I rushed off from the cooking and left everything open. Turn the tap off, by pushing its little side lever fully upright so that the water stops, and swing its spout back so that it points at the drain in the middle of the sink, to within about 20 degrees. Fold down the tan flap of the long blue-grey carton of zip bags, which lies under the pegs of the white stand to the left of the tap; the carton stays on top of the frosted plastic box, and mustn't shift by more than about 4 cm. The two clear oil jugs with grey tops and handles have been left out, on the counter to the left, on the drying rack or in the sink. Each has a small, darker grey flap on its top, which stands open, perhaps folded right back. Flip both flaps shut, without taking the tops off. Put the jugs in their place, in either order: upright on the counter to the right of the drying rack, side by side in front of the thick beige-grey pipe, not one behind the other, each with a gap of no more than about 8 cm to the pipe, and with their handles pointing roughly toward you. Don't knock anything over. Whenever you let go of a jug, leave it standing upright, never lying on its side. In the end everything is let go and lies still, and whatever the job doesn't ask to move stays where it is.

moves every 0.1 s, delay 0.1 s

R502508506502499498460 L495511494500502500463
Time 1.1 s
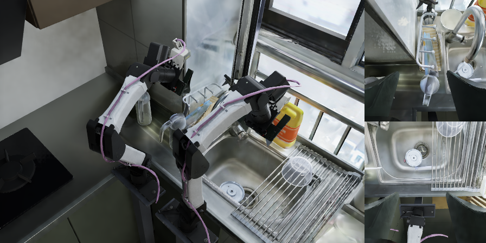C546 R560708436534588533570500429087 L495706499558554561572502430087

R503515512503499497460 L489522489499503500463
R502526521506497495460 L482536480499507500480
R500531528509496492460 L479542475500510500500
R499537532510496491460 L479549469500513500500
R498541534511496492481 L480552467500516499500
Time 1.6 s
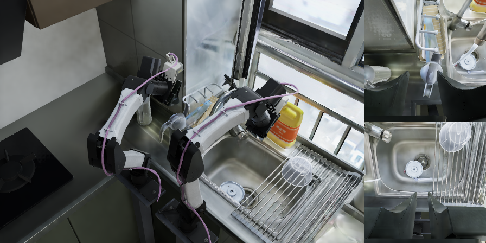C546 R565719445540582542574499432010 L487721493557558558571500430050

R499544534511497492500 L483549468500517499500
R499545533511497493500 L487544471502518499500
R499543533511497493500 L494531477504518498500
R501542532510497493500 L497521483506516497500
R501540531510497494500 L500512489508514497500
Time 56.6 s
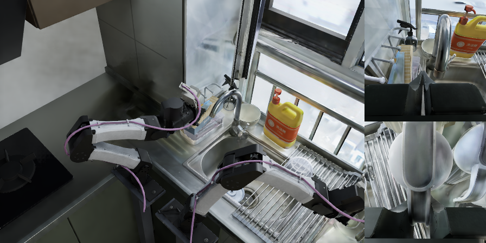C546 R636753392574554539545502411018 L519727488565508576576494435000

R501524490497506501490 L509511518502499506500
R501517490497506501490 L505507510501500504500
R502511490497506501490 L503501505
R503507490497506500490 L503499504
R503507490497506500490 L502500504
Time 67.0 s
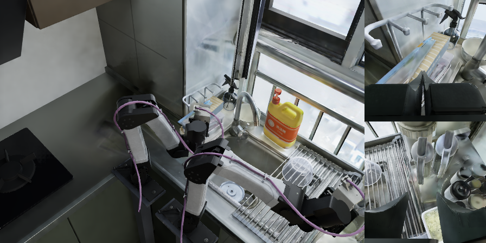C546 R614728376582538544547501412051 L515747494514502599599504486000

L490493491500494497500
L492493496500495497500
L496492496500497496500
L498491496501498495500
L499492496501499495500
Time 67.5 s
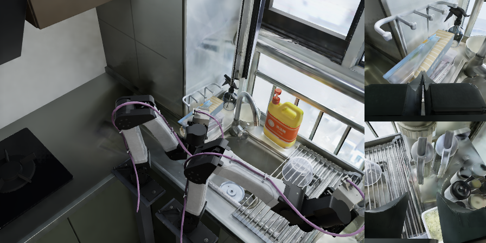C546 R614728376582538544547501412051 L513747492510502599599505490000

L499494498500499497500
L498498499
L500497499
L502498499
L502499500
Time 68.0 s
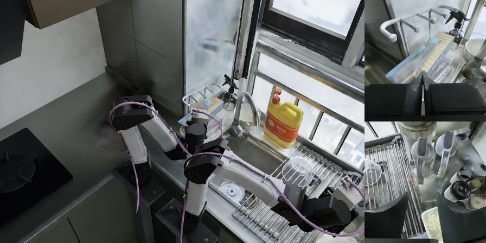C546 R614728376582538544547501412051 L512745491509501600600503491000

hold
hold
hold
hold
hold
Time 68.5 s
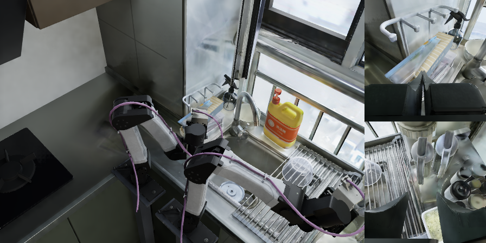C546 R614728376582538544547501412051 L512745491509501600600502491000

hold
L501497499500500500540
L501495498499501500540
L502491496498502500540
L505485495497503496540
L508482494497504493540
L509481493496504492522
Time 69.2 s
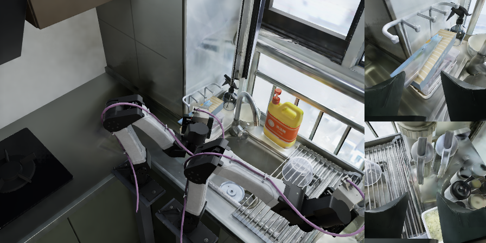C546 R614728376582538544547501412051 L511744490510504599599509490073

L509482492496505493506
L510481492495505491500
L510479492495505491500
L511479491494506492500
L511478490494506492500
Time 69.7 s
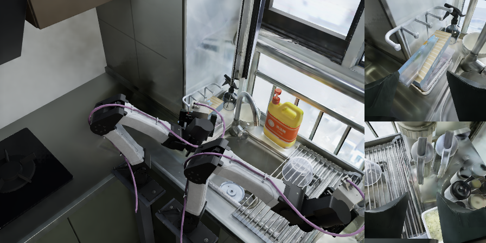C546 R614728376582538544547501412051 L512738487514510598598509485086

L511479490494506493500
L510481491494505493500
L509484493495504494500
L508489495497503494500
L506493497498502495500
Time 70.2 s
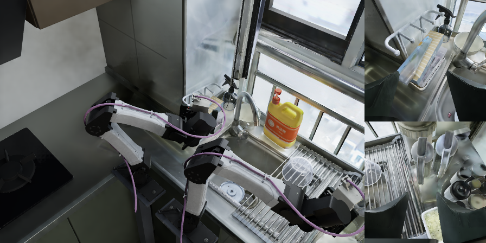C546 R614728376582538544547501412051 L513732484520516597598505479086

L504496498499501497500
L503496498
L503496498
L503496498
L502497499
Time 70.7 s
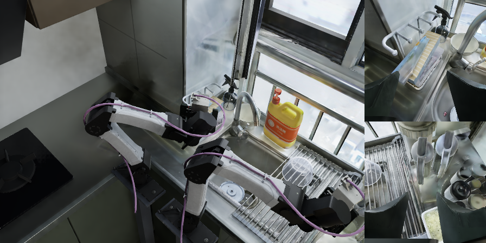C546 R614728376582538544547501412051 L514731484522517596597502478086

hold
hold
hold
hold
hold
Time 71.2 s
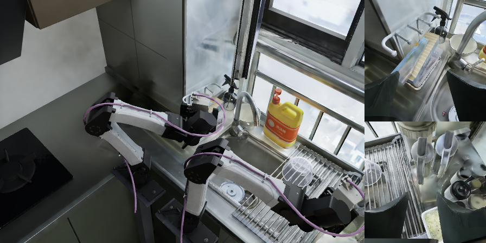C546 R614728376582538544547501412051 L515731484522517596597501478086

hold
hold
hold
hold
hold
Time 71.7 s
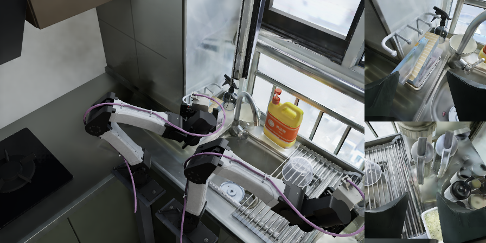C546 R614728376582538544547501412051 L515731484522517596597501478086

hold
hold
hold
hold
hold
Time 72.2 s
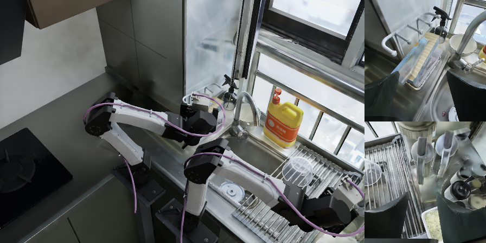C546 R615728376582538544547501412051 L515731484522517596597501478086

done
